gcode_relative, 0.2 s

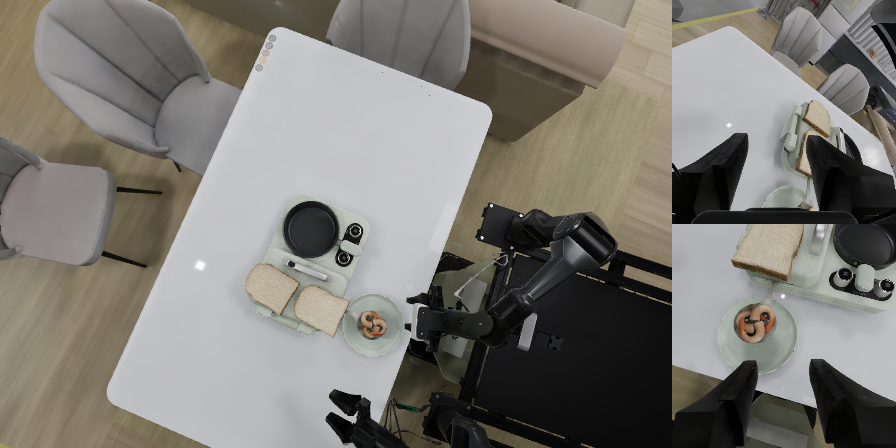R 245 54 173, 54 18 -82, 29 -96 -1, 47. L 345 319 234, 88 -4 -47, 23 -83 50, 56. Camera 465 22 1137, 5 -11 -99, -92 -39 0

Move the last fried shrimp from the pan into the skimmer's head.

T1 G91 G1 X-6.8 Y-10.0 Z5.8 A0.0 B0.0 C0.0 S47.0
T2 G91 G1 X0.0 Y0.0 Z0.0 A0.0 B0.0 C0.0 S56.0
